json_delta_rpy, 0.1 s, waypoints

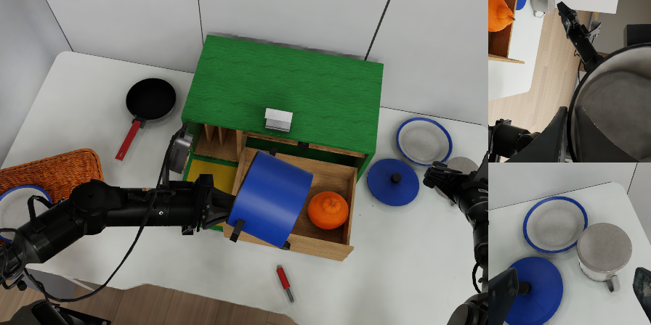R 451 -417 158, 72 -8 -69, -21 -97 -10, 99. L 236 4 335, 28 -92 -29, 21 -23 95, 5. Camera 12 -48 990, 42 8 -91, 20 -98 0

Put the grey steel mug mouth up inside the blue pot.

{"right": {"position": {"x": 3.9, "y": -12.0, "z": -27.7}, "rotation": {"roll": 0.9, "pitch": 2.9, "yaw": 1.1}}, "left": {"position": {"x": -0.1, "y": 0.1, "z": -0.9}, "rotation": {"roll": -0.6, "pitch": 0.1, "yaw": 0.1}, "grip": 0.00}}
